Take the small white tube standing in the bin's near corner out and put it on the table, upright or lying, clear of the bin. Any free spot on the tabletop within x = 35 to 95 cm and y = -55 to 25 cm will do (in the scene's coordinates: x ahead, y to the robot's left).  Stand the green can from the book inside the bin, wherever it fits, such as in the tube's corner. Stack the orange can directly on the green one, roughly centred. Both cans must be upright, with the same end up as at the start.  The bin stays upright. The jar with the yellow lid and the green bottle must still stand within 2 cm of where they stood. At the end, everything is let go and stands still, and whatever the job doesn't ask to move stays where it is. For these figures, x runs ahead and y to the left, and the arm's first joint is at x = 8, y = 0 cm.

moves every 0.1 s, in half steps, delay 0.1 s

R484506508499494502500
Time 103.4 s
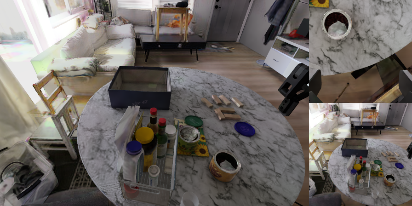C538 R579550306501600500600499498085

R445522529499476504500
R385546550500452510500
R323578558499430514500
R278608542497416518500
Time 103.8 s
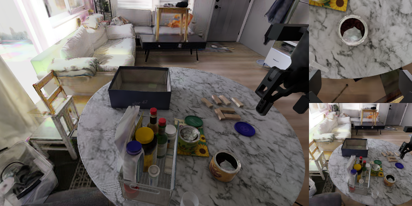C538 R561557313496600501597504523085

R251634511497410518500
R251648476499410519500
R275648447499420519500
R321628433497434515500
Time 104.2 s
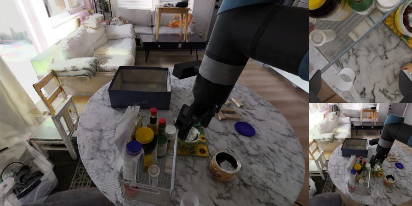C538 R517582312485599494569514571085

R389586445499458509500
R452542471499480502500
R490512490
R501504496
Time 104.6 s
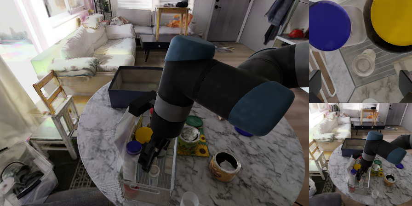C538 R503592305483598491555517582085

R501504496
R500504497
R500504497
hold
hold
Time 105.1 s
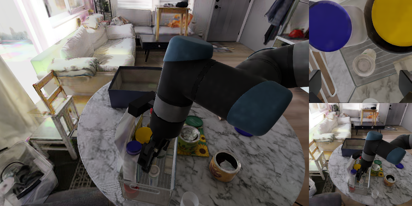C538 R502593305483598491555517582085

hold
R501512498501498491464
R500524497503498482464
R500534497505496476465
R498522499503498485480
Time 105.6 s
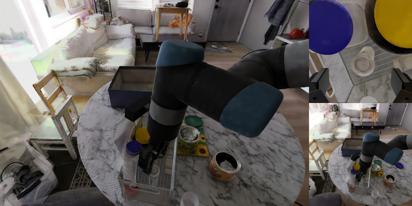C538 R502596305492599492555511583053

R500522500502498494500
R499524502
R499530502
R500530500
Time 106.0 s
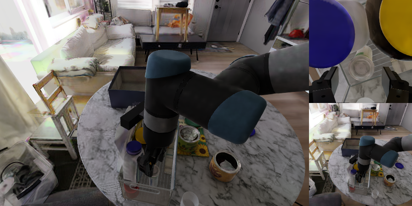C538 R502601305495600493554509584049

R500530497
R500530497
R500522497
R501516498
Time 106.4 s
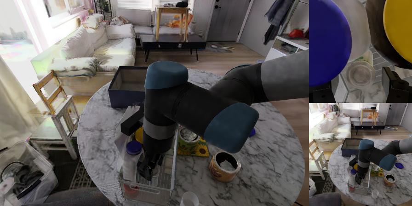C538 R502606304495600493554509584049

R501510498500500500460
R500506500500500500460
R500504500500500500460
R500502500500502500467
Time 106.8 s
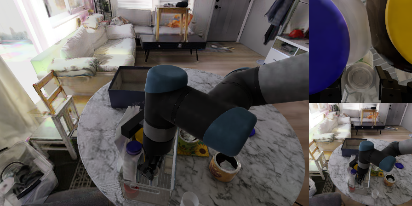C538 R502606304495600493554509584031

R500476500500502500469
R501450498500500500469
R500412500500516500469
R500390500500534500490
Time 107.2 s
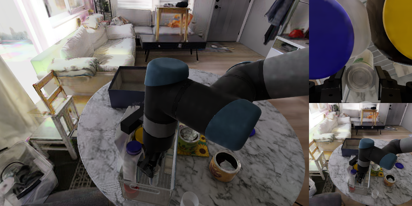C538 R502597304495600493559509580031

R517374507500546500490
R536374511500546500490
R566386518502546501490
R582398522502548501490
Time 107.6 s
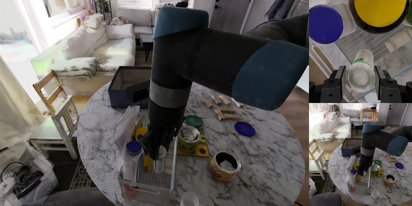C538 R508578305494600494577509563031

R599410527502548501490
R602418529500548500490
R568450519500530500490
R530478509500512500490
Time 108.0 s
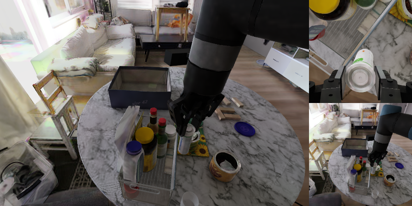C538 R525563310492600496592509539031

hold
hold
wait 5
R503512502500506500490
R509546511500516500490
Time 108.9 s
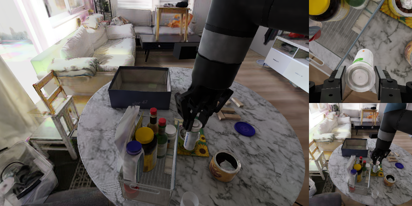C538 R525563310492600496592509539031

R520588520500532500490
R531624525501546498490
R542642520501556498490
R551644512500558500490
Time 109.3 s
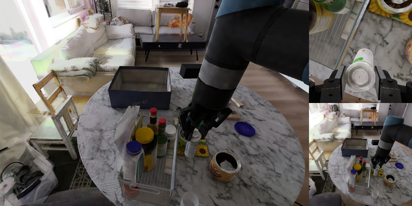C538 R531586314492600499599508510031

R553630501500554500490
R547602497500544500490
R531566495500528500490
R514530498500512500490
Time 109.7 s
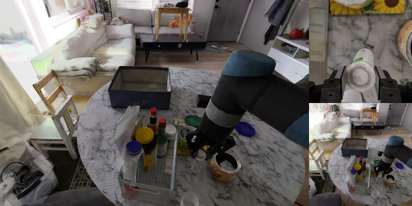C538 R539603313492600502598509485031

R503510500
hold
hold
hold
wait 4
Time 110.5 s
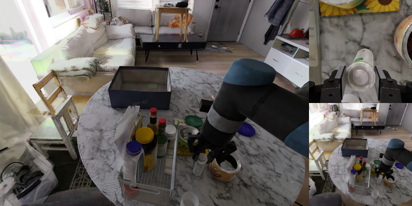C538 R539603313492600502598508484031

R500510500
R500520500
R500522500
R500516500
R501510498
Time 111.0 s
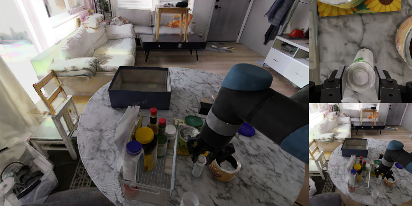C538 R539606314492600502598509484031

R501508498
R501504498500500500518
R500502500500500500518
R501502498500500500518
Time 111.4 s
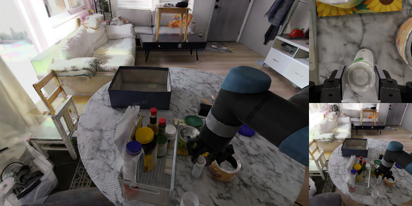C538 R539607314492600502598509484037

R501502498500500500512
R501470498
R500438500
R501418513500516500500
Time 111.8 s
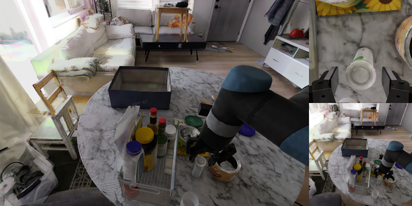C538 R539603313492600502598508484049

R500420524500534500500
R501450523500530500500
R499476512500512500500
hold
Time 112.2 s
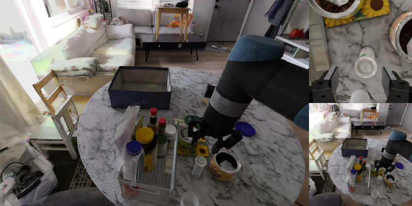C538 R539593316492600503595508470049

hold
hold
hold
R501502506500506500500
R500510520498518499500
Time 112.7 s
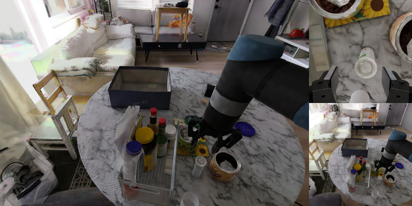C538 R539593316492600503595508470049

R501520540497534498500
R501530560496548495500
R503538568495558494500
R503542571496560492500
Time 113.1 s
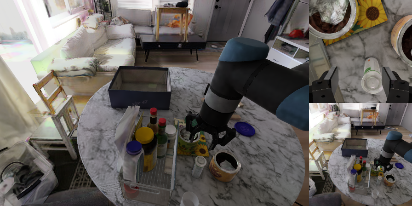C538 R539599327496600501581504441049

R505542565496556492500
R506536553497546493500
R506526536498532496500
R503512517498514499500
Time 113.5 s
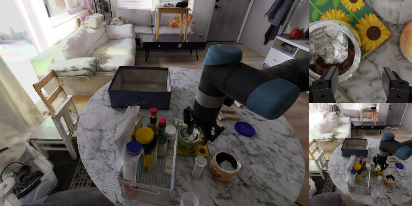C538 R540605335500600500564500423049

R501504506
hold
hold
hold
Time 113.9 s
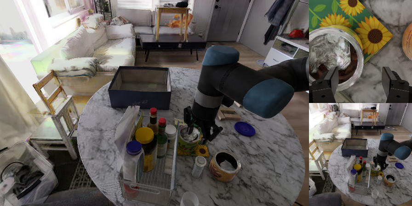C538 R540605336500600500563500422049

R506504505500510500476
R511508508500520500476
R510520507500518500477
R504528501500508500492
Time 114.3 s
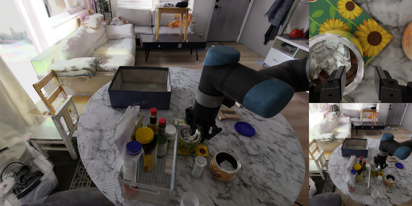C538 R542606337500600500555500417025

R501534498
R502526497
R501518498
R501512496
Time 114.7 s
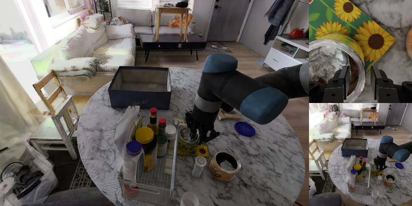C538 R542611337500600500555500417025

R501508496500500500475
R501506496500500500475
R500504497500500500476
R500502497500500500491
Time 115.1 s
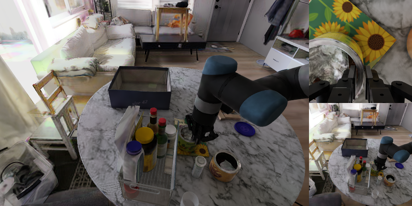C538 R542611337500600500555500417009

R500472497498500499491
R501442496498500499491
R504404478500482500491
R505388459502466501491
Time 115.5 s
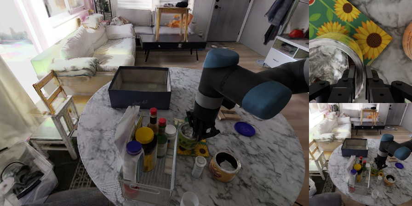C538 R542603336500600499557499418009

R506388430502454501491
R507398414500454500491
R509414398500452500491
R511420392500452500491
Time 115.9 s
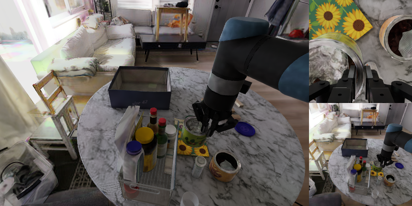C538 R544584322500600500578500437009

R505454427500470500491
R502480467500488500491
R499502494
R499500494
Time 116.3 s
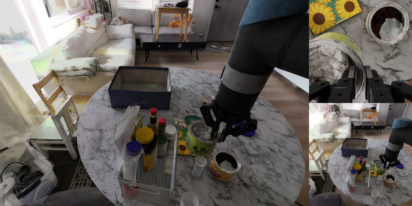C538 R545578314500600500585500448009

R500500497
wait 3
R498500499500496500491
R494498498500490500491
R487498501500480500491
R479496502500470500491
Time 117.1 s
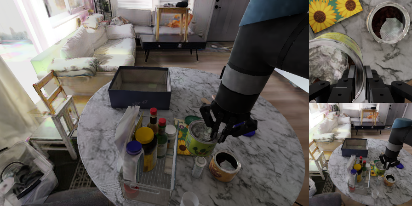C538 R544578313500600500588500453009

R473496503500460500491
R467494501500452500491
R462494502500446500491
R457494501500440500491
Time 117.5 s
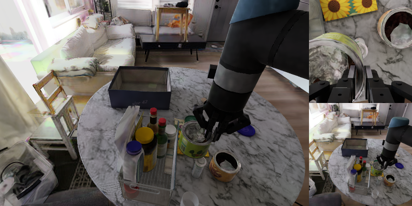C538 R537577313500600500599500484009

R454494502500436500491
R451496499500432500491
R448496500500430500491
R447496499500428500491
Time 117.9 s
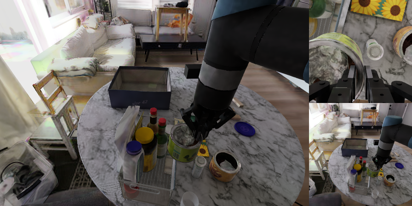C538 R528576313500600500596500527010

R448496497500428500491
R447498494500430500491
R449498493500432500491
R450498494498436499491
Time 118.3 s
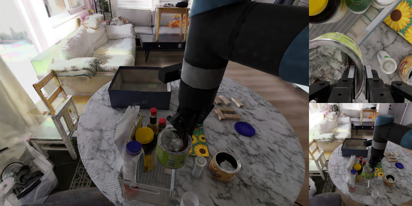C538 R520575312499600500579500562010

R456500493498440499491
R460500494500448500491
R464502492500454500491
R469500495500464500491
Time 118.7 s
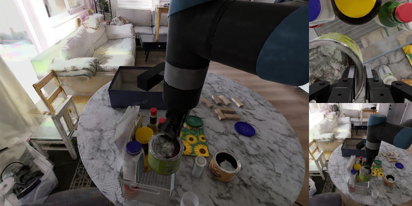C538 R513575311500600500553500585010

R476502495500472500491
R486500499500484500491
R493502500500492500491
R496500502
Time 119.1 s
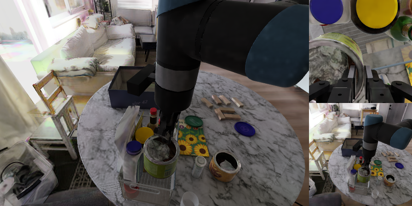C538 R510575310500600500541500591010

hold
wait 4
R495508504500496500491
R493516507500492500491
R494526505500494500491
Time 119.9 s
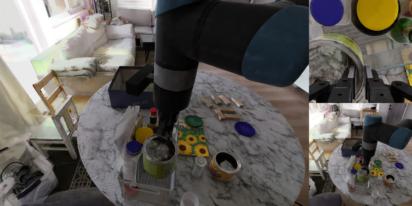C538 R509576310500600500539500592010

R498530503
R500534500
R500536500
R501536498
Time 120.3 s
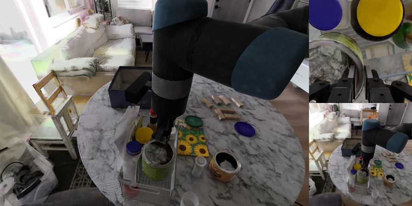C538 R508582311500600500538500592010

R501536498
R501536498
R503528500
R503528500
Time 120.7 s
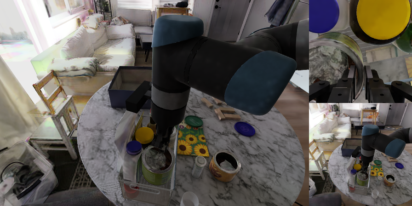C538 R508587311500600500538500592010

R503530500
R500536500
R503536500
R503536500
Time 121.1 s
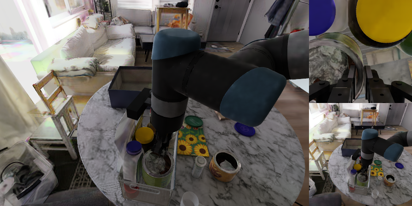C538 R508593311500600500538500593010

R503536500
R502536501
R503528500
R503530500
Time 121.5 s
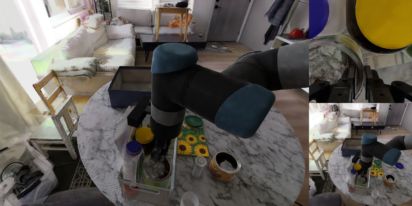C538 R508598311500600500538500593010

R503530500
R503536500
R503536500
R503536500
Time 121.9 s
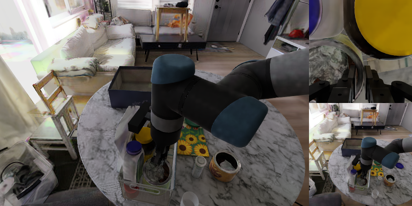C538 R508604311500600500538500593010

R503536500
R503536500
R503530500
R503522500
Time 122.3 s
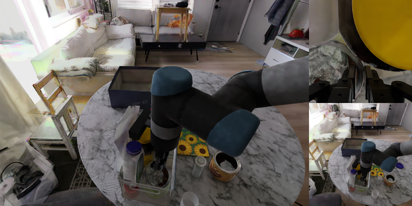C538 R508609311500600500538500593010

R503514500
R503512500
R503510500
R503508500500500500516
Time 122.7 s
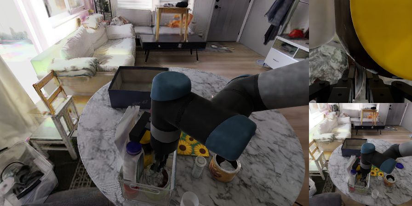C538 R508611311500600500538500593010

R503506500500500500516
R503504500500500500516
R503504500498500499507
R503478500
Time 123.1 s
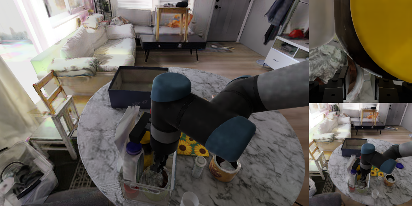C538 R508612311500600500538500593025

R503450500
R502418501502508501500
R500408503502514501500
R509412504502518501500
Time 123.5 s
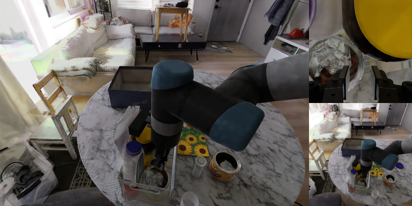C538 R509601310500600500541500591025

R520424507500518500500
R535438510500518500500
R542444513502518501500
R529464511502512501500
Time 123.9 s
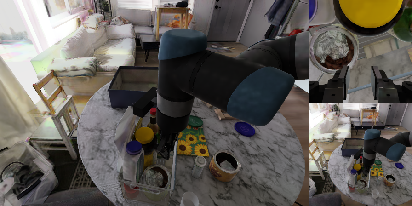C538 R515588312500600500552500586025

R515482506
R502496504
R503496502
R502496501
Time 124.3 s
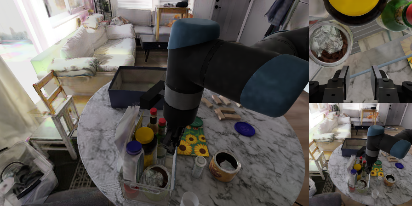C538 R516587312500600500553500585025

R502496501
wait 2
R524508515
R586532545500508500500
R666562570500516500500
R726582573500522500500
R739588548500522500500
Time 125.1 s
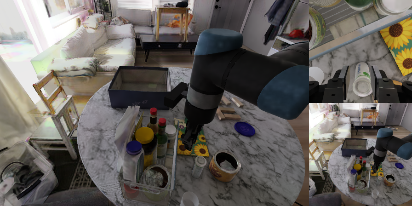C538 R541596322500600500560500580025

R708576519500520500500
R639552499502514501500
R562524496502506501500
R514506498
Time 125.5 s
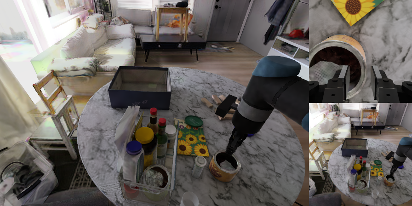C538 R569607324500600500567500574025

hold
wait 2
R500510500
R502522501
R502532501
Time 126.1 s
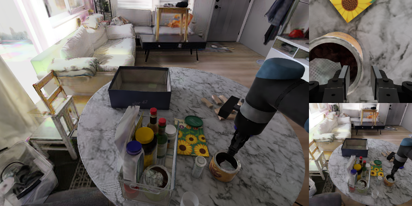C538 R569608324500600500567500574025

R500534500
R500522500
R501514498
R501510498
